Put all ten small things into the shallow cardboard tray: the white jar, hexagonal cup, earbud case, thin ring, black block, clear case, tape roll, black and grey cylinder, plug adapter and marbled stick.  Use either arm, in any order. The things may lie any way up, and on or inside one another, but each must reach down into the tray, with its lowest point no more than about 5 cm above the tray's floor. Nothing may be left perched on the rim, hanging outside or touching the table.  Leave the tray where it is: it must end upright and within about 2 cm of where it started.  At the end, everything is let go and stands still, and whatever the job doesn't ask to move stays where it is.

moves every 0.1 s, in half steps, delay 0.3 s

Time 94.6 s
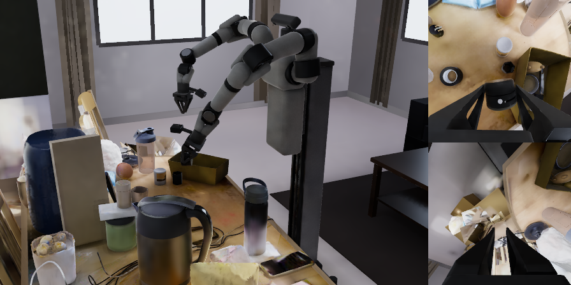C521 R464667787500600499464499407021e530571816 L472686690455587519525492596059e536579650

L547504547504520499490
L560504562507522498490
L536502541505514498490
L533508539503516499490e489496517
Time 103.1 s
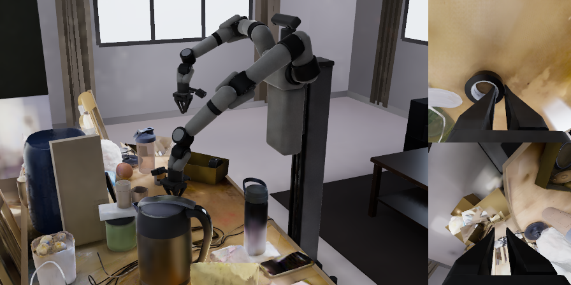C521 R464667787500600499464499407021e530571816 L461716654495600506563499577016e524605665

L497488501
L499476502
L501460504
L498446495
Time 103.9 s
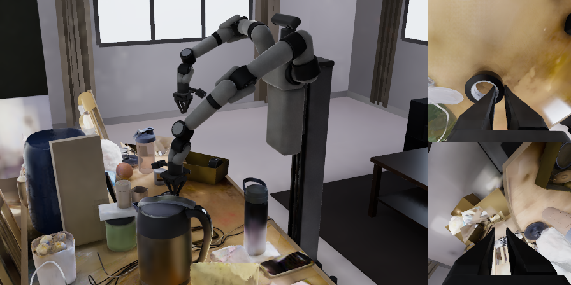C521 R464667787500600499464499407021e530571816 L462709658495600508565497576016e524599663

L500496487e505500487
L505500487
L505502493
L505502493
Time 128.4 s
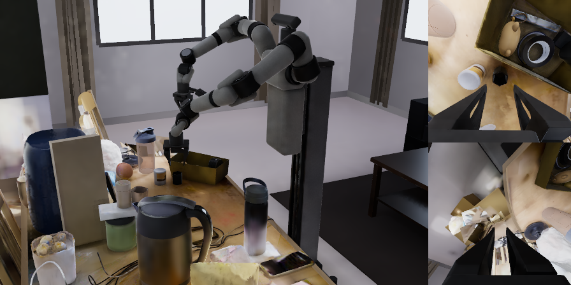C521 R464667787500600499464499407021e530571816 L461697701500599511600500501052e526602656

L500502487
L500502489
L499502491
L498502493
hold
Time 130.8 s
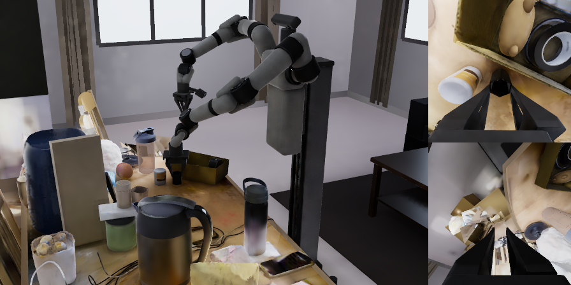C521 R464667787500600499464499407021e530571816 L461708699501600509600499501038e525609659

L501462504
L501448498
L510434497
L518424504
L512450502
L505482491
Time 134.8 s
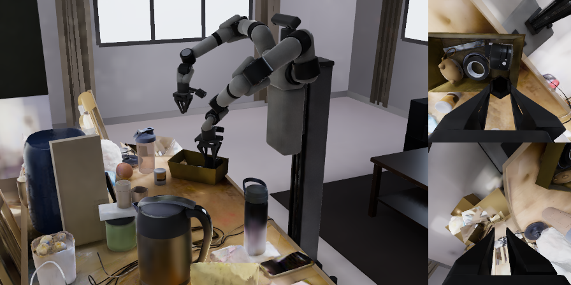C521 R464667787500600499464499407021e530571816 L496693706506599510590498457037e535589646

L494496504
L494498504
L494498504
L494498504
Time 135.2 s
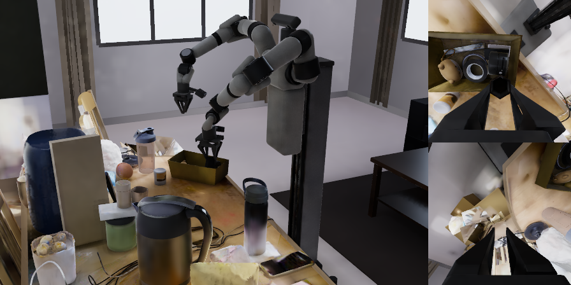C521 R464667787500600499464499407021e530571816 L496693705507599509591498458037e536589646

L494498504
L496492505
L496486505
L499480504
L500474506
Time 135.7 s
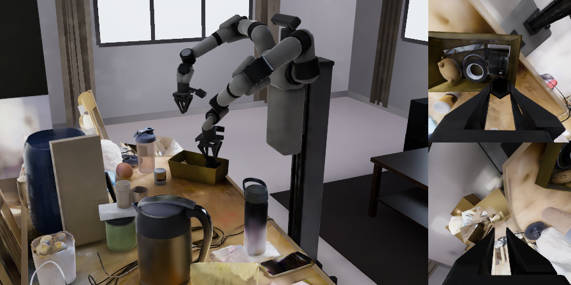C521 R464667787500600499464499407021e530571816 L496693705507599509591498458037e536588646

L500468506
L500466506
L501478503
L500490500
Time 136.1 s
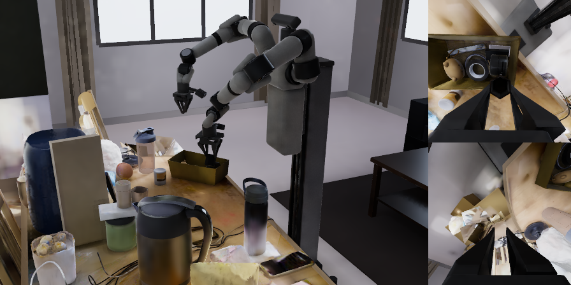C521 R464667787500600499464499407021e530571816 L496690706505599509590499457037e536586645

hold
hold
hold
hold
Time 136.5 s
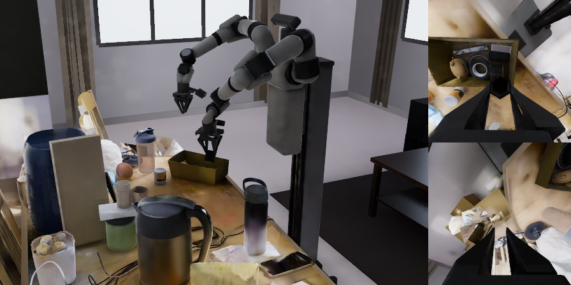C521 R464667787500600499464499407021e530571816 L496687706505599510590500457037e537584645

hold
hold
hold
hold
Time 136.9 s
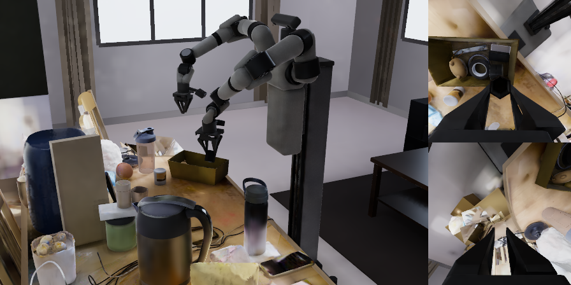C521 R464667787500600499464499407021e530571816 L496686706505599509590499457037e537584645

hold
L503502510511490493490
L508506518521480489490
L512514519526476486490
L514518520528478487490
L506514524530478487490
L502516518528476487490
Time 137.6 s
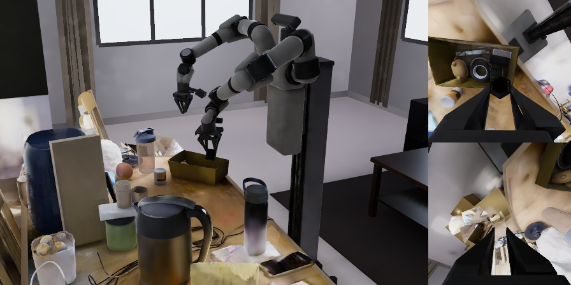C521 R464667787500600499464499407021e530571816 L497686709510598518594497465037e538587643

L503520514527474489490
L505522517527474489490
L503524514528476487490
L500524511528476487490
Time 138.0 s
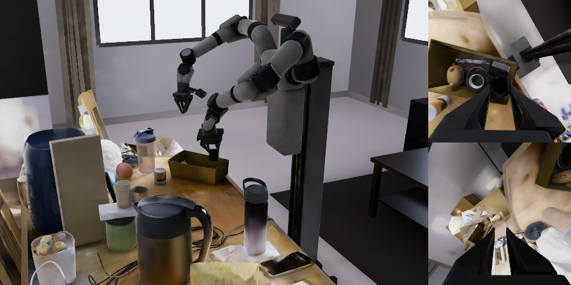C521 R464667787500600499464499407021e530571816 L499688713515591539598493480037e541594638

L500526506526474488490
L501528504526474488490
L499530502518484492490
L498530499508492496490
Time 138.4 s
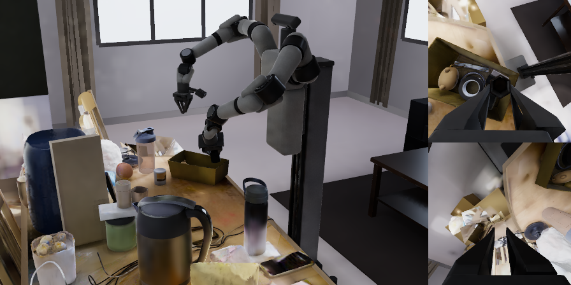C521 R464667787500600499464499407021e530571816 L500691716516580558599485494037e545603635

L497522503
L496516505
L495514507503498503490
L495514509
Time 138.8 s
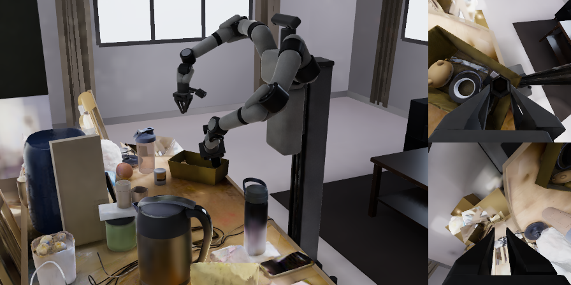C521 R464667787500600499464499407021e530571816 L500696716514573566598479502037e548609633

L495516507
L494514506
L494514506
L494510506501500504514
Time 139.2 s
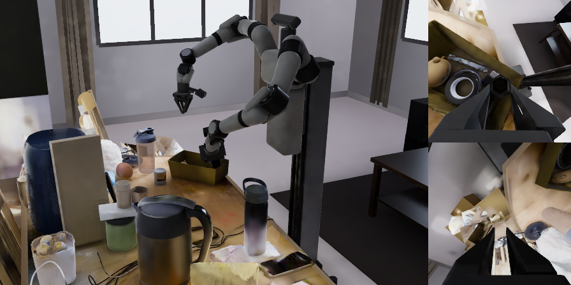C521 R464667787500600499464499407021e530571816 L501699716514573567598478503037e548611634

L494504506501500503510
L494502506501500503509
L496504505
L498504506
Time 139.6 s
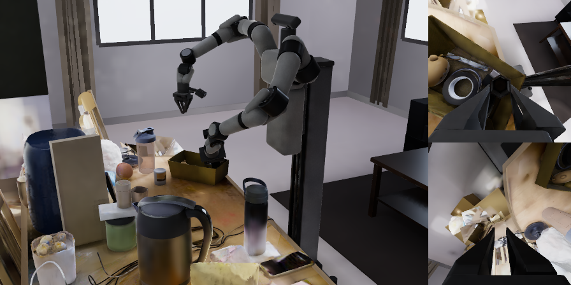C521 R464667787500600499464499407021e530571816 L500700716514573567598478503041e548612634

L498504506
L499502504
hold
hold
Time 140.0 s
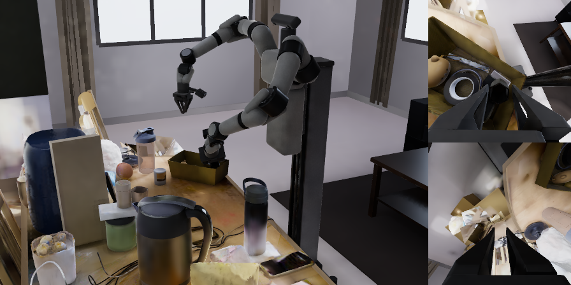C521 R464667787500600499464499407021e530571816 L500700716514572568598478503045e547612634

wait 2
L500490500
L500478500
L498468499493490495500
L496460501486480491500
L487464500483474488500
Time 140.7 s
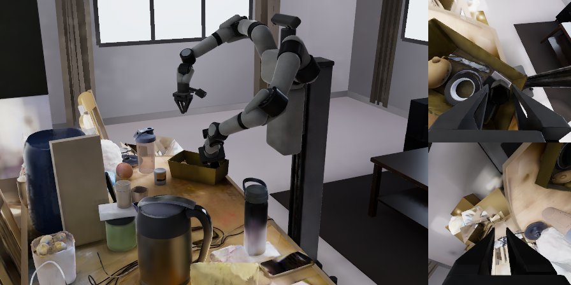C521 R464667787500600499464499407021e530571816 L500700717513572568598480503045e547612634

L482468502482472485500
L471474509482472485476
L472472524484474486476
L474482525482474485488
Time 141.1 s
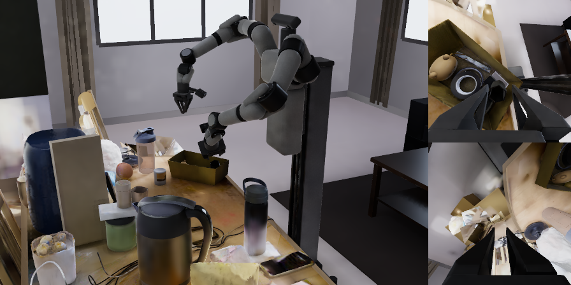C521 R464667787500600499464499407021e530571816 L498694716508578562594474520045e546608635

L473488522482474485500
L471494521482474485500
L477498523483474483500
L477502523485474484500
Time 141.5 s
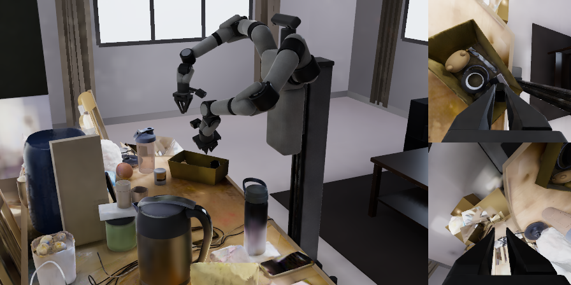C521 R464667787500600499464499407021e530571816 L492690720504585553585469542020e539609640

L477504523485474484500
L479508524483472481500
L480508527485474482500
L483512528485474484500e454452568
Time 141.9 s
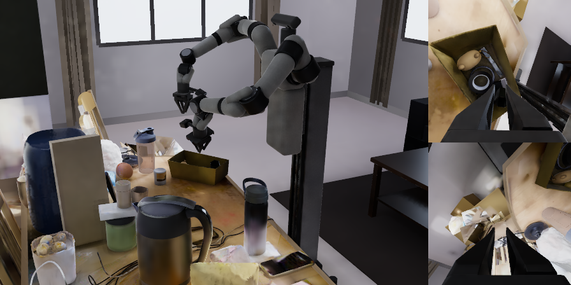C521 R464667787500600499464499407021e530571816 L485690723503591541571469563021e532614649

L485516524485474484500e449404583
L473508511480478491500
L470498517488480493500
L491506518490486492500
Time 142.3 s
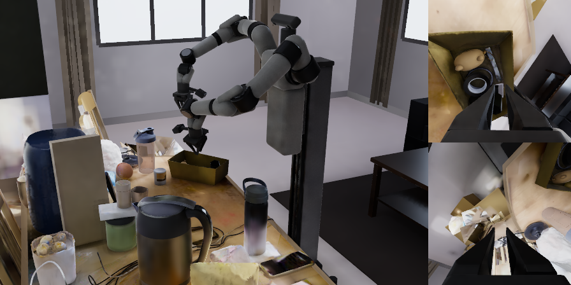C521 R464667787500600499464499407021e530571816 L482695727509594532552469580021e525614661

L497506509493492495500e492472546
L494502506494492498500
L497502509497492497500
L502508507496492494500
